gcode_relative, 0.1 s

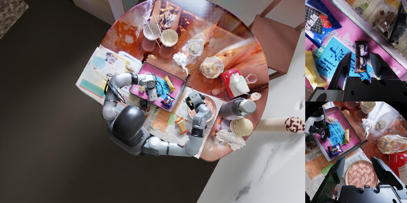R 349 -176 194, 36 51 -78, 89 -44 12, 63. L 258 39 25, -24 -24 -94, -71 70 0, 43. Camera 87 -80 1320, 10 7 -99, 56 -83 0

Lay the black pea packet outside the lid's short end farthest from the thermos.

T1 G91 G1 X0.0 Y0.0 Z0.0 A0.0 B0.0 C0.0 S63.3
T2 G91 G1 X0.9 Y0.9 Z9.9 A0.0 B0.0 C0.0 S43.0
